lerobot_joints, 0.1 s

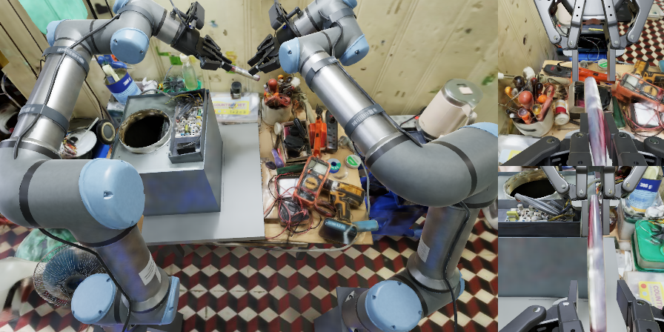R joints -64 -113 -65 -70 136 -60, 623 -14 437, -7 76 -64, 100 9 0, 38. L joints -88 -105 -70 -91 40 84, 617 61 449, 7 -77 -64, -100 -9 0, 16. Camera -108 -33 999, 55 3 -84, 3 -100 -1
{"right_j1.pos": -64.0, "right_j2.pos": -112.5, "right_j3.pos": -65.0, "right_j4.pos": -69.5, "right_j5.pos": 135.9, "right_j6.pos": -60.2, "right_grip.pos": 43, "left_j1.pos": -88.1, "left_j2.pos": -104.7, "left_j3.pos": -69.8, "left_j4.pos": -91.4, "left_j5.pos": 39.9, "left_j6.pos": 83.9, "left_grip.pos": 19}

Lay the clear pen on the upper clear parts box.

{"right_j1.pos": -63.0, "right_j2.pos": -113.2, "right_j3.pos": -63.6, "right_j4.pos": -69.4, "right_j5.pos": 135.5, "right_j6.pos": -58.9, "right_grip.pos": 43, "left_j1.pos": -88.0, "left_j2.pos": -104.7, "left_j3.pos": -69.6, "left_j4.pos": -91.6, "left_j5.pos": 39.9, "left_j6.pos": 83.9, "left_grip.pos": 0}
